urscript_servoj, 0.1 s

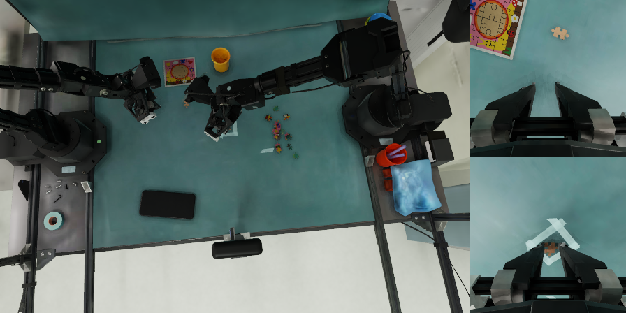R joints -2 31 0 0 58 38, 17 -3 19, 0 1 -100, 76 -65 -1, 20. L joints 23 -11 62 -6 14 10, 105 213 40, 13 -39 -91, -95 -32 0, 28. Camera -271 -8 861, 21 -1 -98, -10 -100 -1
servoj([-0.0390, 0.5433, 0.0012, 0.0036, 1.0173, 0.6594]) # right
rq_move(180) # right
servoj([0.3980, -0.1886, 1.0779, -0.1118, 0.2502, 0.1700]) # left
rq_move(149) # left

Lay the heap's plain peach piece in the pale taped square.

servoj([-0.0459, 0.5469, 0.0120, 0.0031, 1.0092, 0.6527]) # right
rq_move(193) # right
rq_move(150) # left
